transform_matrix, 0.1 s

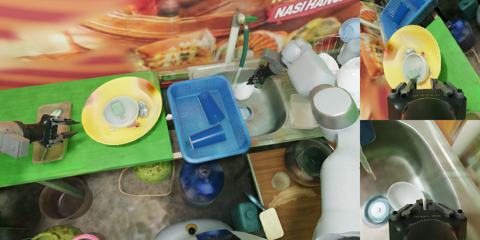R 700 -351 75, 25 31 -92, 90 -42 10, 7. L 457 340 336, 38 -49 -78, -74 34 -58, 30. Camera 103 66 1034, 43 -7 -90, -15 -99 0
right matrix: 0.359 0.900 0.245 0.700 0.849 -0.424 0.314 -0.351 0.387 0.096 -0.917 0.075; gripper: 0.007
left matrix: -0.551 -0.741 0.384 0.457 -0.802 0.344 -0.488 0.340 0.229 -0.577 -0.784 0.336; gripper: 0.030

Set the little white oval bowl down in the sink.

right matrix: 0.357 0.899 0.252 0.701 0.851 -0.425 0.310 -0.352 0.386 0.104 -0.917 0.072; gripper: 0.030
left matrix: -0.551 -0.741 0.385 0.457 -0.803 0.344 -0.488 0.339 0.229 -0.577 -0.784 0.336; gripper: 0.031
